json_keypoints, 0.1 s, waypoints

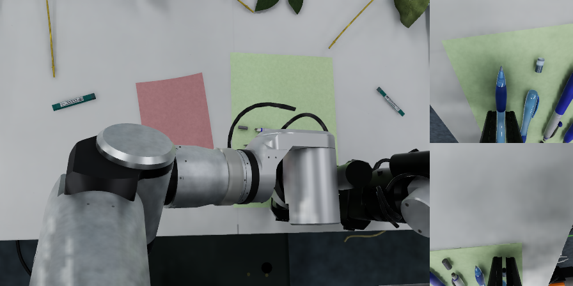R 169 -186 22, 3 22 -97, -99 12 0, 4. L 183 -85 24, -1 -16 -99, 99 -12 1, 10. Camera 142 201 860, 14 -19 -97, -1 -98 19
{"right": {"points": [165.3, -212.9, 138.9, 180.5, -187.6, 22.0, 156.7, -184.8, 21.9]}, "left": {"points": [184.4, -66.5, 142.8, 197.6, -87.1, 24.3, 168.0, -83.5, 24.2]}}

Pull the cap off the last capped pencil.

{"right": {"points": [165.5, -210.8, 138.5, 179.5, -185.6, 21.5, 157.8, -183.0, 21.5]}, "left": {"points": [182.7, -66.7, 142.2, 190.7, -86.8, 23.7, 170.9, -84.4, 23.7]}}
